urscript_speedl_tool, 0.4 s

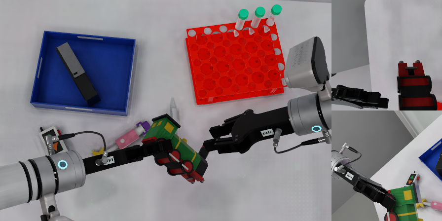R 82 691 145, -80 60 -9, 35 59 73, 31. L -17 698 129, 81 49 31, -53 85 3, 48. Camera 932, 0 96 27, 100 0 0

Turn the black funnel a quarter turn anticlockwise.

speedl(in_tool([-0.044, -0.089, -0.084, -0.19, 0.79, 0.33]), a=5) # right
rq_move(135) # right
speedl(in_tool([0.054, -0.097, -0.052, 0.43, -0.31, 1.77]), a=5) # left
rq_move(239) # left
